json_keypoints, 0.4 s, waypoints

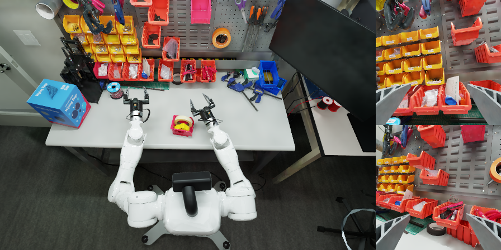R 637 -75 172, 89 40 22, 38 -92 10, 81. L 691 289 219, 98 1 21, 4 -99 -13, 81. Camera -119 27 1193, 49 -3 -87, -5 -100 0
{"right": {"points": [530.0, -122.7, 146.3, 617.5, -28.5, 167.1, 656.4, -121.4, 177.5]}, "left": {"points": [573.8, 288.1, 194.3, 693.1, 239.1, 212.5, 689.4, 339.3, 225.6]}}

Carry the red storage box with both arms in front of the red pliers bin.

{"right": {"points": [517.8, -139.1, 152.4, 599.5, -42.8, 158.5, 639.9, -111.0, 169.7]}, "left": {"points": [533.7, 261.4, 200.8, 653.5, 219.9, 201.3, 653.7, 300.8, 211.9]}}
